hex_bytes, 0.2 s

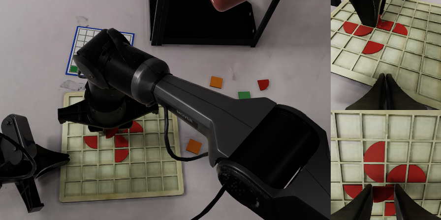R -34 663 302, 4 100 5, 99 -4 13, 23. L -121 687 242, 77 55 32, 40 -2 -92, 0. Camera 702, 9 89 45, 100 -10 0

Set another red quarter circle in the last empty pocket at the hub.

7FB7AB8287EF7FE84EE01800800800805804807FFF
